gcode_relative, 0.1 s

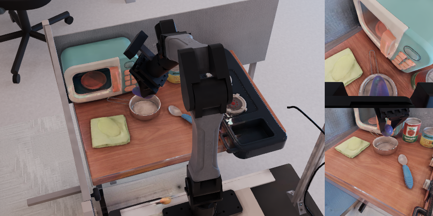R 386 32 91, 40 50 -77, 77 -64 -1, 37. Camera -486 266 999, 64 -21 -74, -31 -95 0

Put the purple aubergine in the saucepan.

G91 G1 X2.5 Y-1.1 Z-5.5 A-0.1 B-0.6 C0.0 S24.2
